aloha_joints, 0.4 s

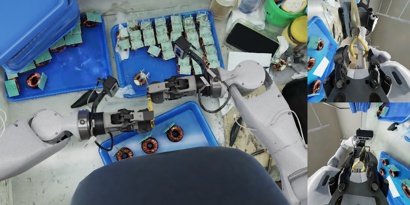R joints -66 -65 63 -78 28 -7 71, 371 -10 194, 0 100 1, 0 1 -100, 36. L joints 34 -44 6 -90 -60 -33 -36, 302 0 194, 0 -100 -1, 8 -1 100, 51. Camera 187 4 1034, 18 -2 -98, -11 -99 0
[0.593, -0.765, 0.099, -1.577, -1.041, -0.584, -0.635, 0.43, -1.159, -1.135, 1.096, -1.365, 0.487, -0.124, 1.247, 0.30]

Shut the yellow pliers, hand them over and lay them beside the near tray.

[0.586, -0.686, 0.102, -1.596, -1.046, -0.601, -0.682, 0.09, -1.179, -1.078, 1.128, -1.371, 0.509, -0.125, 1.282, 0.33]
